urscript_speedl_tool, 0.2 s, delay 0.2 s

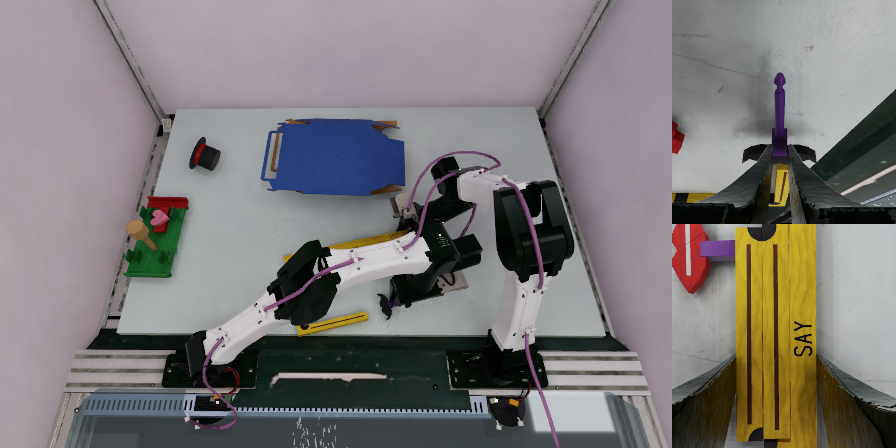R 142 920 472, -76 62 -17, -21 2 98, 55. L 114 906 309, -6 100 -3, 27 -1 -96, 10. Camera 941, -2 87 49, 100 3 0

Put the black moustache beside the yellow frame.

speedl(in_tool([0.000, 0.000, 0.000, 0.00, 0.00, 0.00]), a=5) # right
rq_move(212) # right
speedl(in_tool([-0.002, 0.000, 0.016, 0.00, 0.00, 0.00]), a=5) # left
rq_move(255) # left
